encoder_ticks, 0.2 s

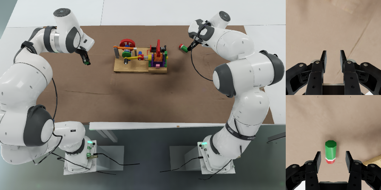R joints 46 17 -42 -118 39 140 112, 633 -309 77, 23 25 -94, -73 68 0, 52. L joints 0 -23 -16 -135 -7 114 66, 430 341 204, 1 0 -100, -95 -32 -1, 28. Camera -179 1 1049, 42 2 -91, 0 -100 -2
2566,2237,1575,708,2495,3636,3322,52,2051,1782,1870,514,1969,3341,2795,28

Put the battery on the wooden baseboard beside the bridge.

2554,2273,1588,734,2528,3642,3330,52,2051,1782,1870,514,1969,3341,2795,28
